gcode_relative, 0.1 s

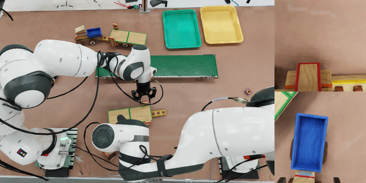R -8 125 193, -2 0 -100, -69 -72 2, 54. L 221 -1 88, -49 -6 -87, 16 -99 -2, 53. Camera -22 4 1024, 31 4 -95, 1 -100 -4

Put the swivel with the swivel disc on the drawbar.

T1 G91 G1 X12.0 Y-25.9 Z2.0 A0.3 B1.0 C2.4 S53.8
T2 G91 G1 X2.8 Y0.4 Z4.5 A0.0 B0.0 C0.0 S53.3
